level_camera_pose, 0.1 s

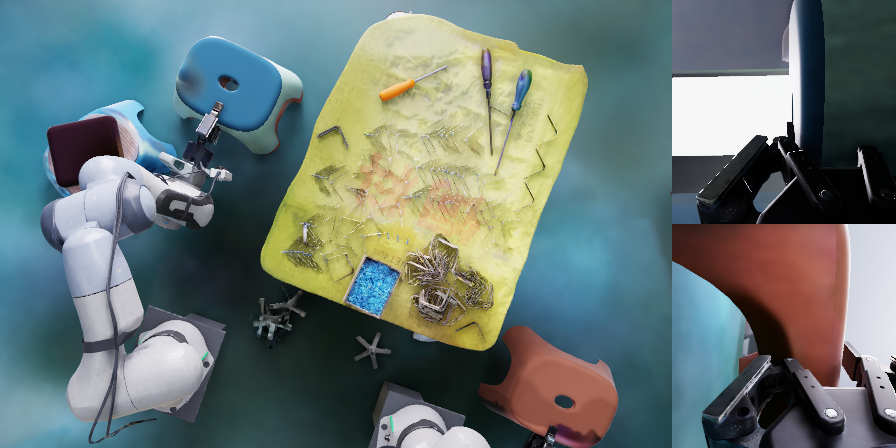R 562 1719 -533, 41 0 91, 1 -100 0, 47. L -303 1760 306, 43 1 90, 0 100 -1, 46. Camera 1592, 0 100 0, 100 0 0
R640930117541500591501400500047 L424940326543501590500600499046

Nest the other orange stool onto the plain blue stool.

R640930117540499592501400499006 L424940327543501590500600499006
